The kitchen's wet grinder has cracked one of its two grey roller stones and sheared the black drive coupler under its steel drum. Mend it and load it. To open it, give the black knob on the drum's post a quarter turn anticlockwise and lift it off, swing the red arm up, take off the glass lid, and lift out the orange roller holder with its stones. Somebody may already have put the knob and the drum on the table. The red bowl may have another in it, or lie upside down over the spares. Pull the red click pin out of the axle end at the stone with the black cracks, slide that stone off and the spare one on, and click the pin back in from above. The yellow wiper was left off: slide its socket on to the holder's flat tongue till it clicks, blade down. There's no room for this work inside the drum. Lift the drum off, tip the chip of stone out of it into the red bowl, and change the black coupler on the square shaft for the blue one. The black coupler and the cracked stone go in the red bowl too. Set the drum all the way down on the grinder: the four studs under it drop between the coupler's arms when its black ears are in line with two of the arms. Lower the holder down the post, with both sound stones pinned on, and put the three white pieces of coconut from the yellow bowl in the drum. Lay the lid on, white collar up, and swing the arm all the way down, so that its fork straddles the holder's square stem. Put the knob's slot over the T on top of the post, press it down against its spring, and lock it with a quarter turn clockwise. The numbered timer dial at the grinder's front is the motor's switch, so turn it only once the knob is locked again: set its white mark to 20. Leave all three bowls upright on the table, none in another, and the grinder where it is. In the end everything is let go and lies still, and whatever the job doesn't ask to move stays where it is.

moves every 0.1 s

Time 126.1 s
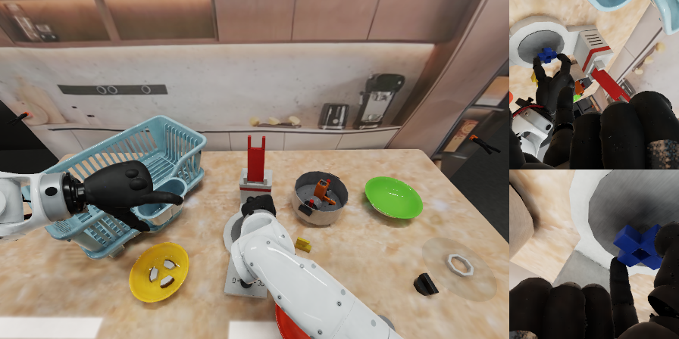C546 R501638326483599503486501401045e560589232 L448595312530595497573479566064e375537221

R500509499
R499509499
R500510499
R500500500500500500490
R500500500
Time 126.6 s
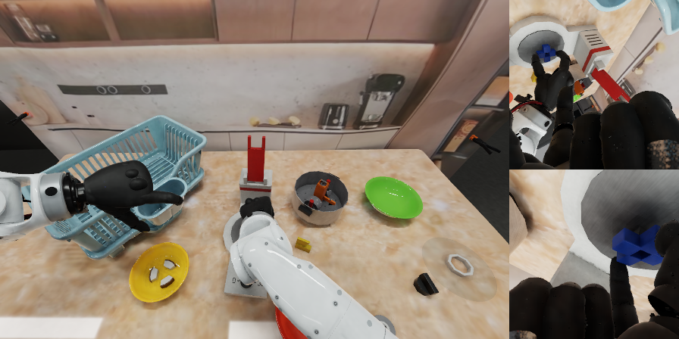C546 R499639326482598503486501401045e559589231 L448595312530595497573479566064e375537221

hold
hold
hold
R500503500
R500506500
R500508500
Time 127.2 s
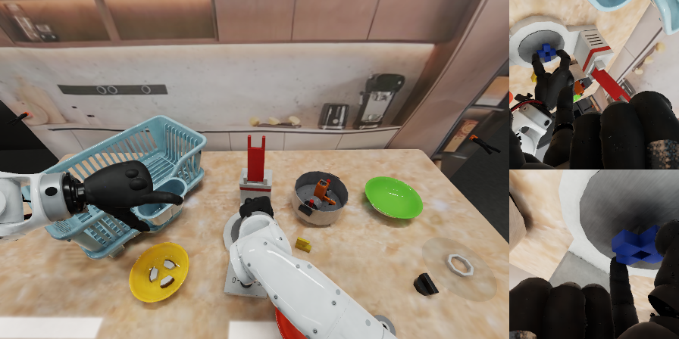C546 R499640327482598504486501401044e559589232 L448595312530595497573479566064e375537221

R502509499
R500500500500500500490
R500500500
hold
hold
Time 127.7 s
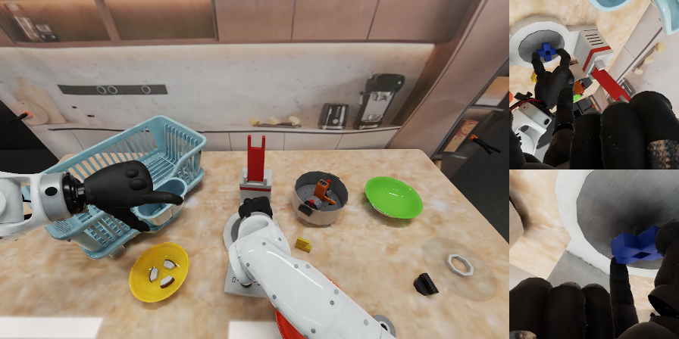C546 R498640327482598504487502401044e558589232 L448595312530595497573479566064e375537221

hold
R501504500
R501507500
R501508499
R503507499
R500500500500500500490
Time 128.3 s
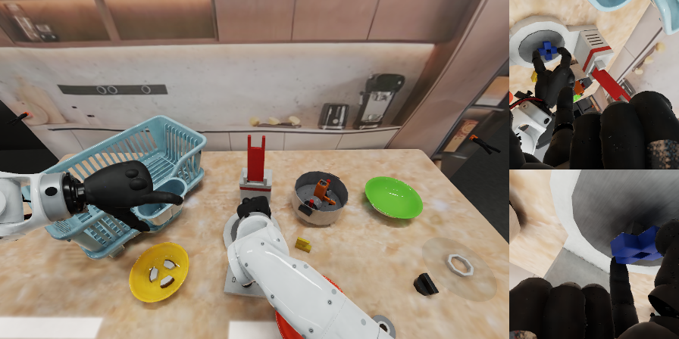C546 R497640328481598505487503401044e558589232 L448595312530595497573479566064e375537221

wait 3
R501493500
R501485500
R504486504
R506492506500500499490
R509497505
